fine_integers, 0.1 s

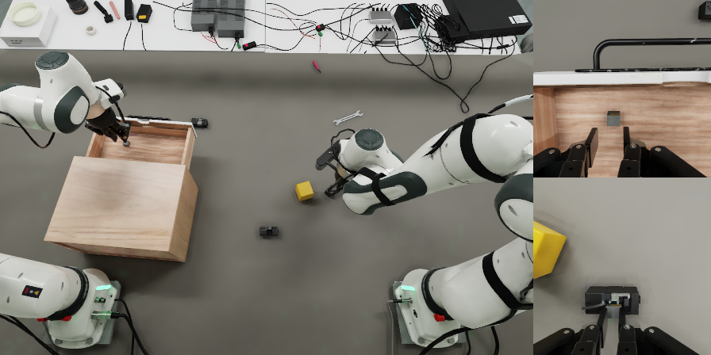R 342 -280 39, 1 0 -100, 70 -71 0, 16. L 462 449 176, 0 -1 -100, -8 -100 1, 30. Camera -54 -17 1074, 39 -1 -92, 0 -100 1
34240,-27980,3879,29089,11866,109,1593,46174,44917,17613,31325,-1328,66,3045

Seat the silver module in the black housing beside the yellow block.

33878,-28270,5182,29204,11466,-55,0,46190,44915,17599,31325,-1327,78,3090
